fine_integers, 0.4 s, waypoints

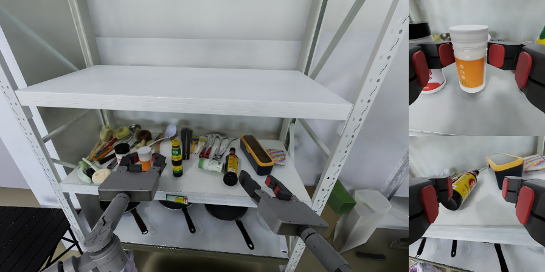R 742 -218 72, 96 21 -20, 15 -94 -31, 106. L 854 251 96, 99 -1 -17, -2 -100 -5, 28. Base. Camera 130 0 623, 87 0 -50, 0 -100 1
74150,-21818,7209,-21932,1165,-17345,10600,85443,25137,9563,-23743,739,-20080,2757,0,0,0

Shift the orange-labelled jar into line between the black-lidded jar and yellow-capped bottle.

74150,-21812,7207,-21939,1169,-17339,10600,85718,25046,8932,-23091,-913,-19196,1792,0,-1,-9
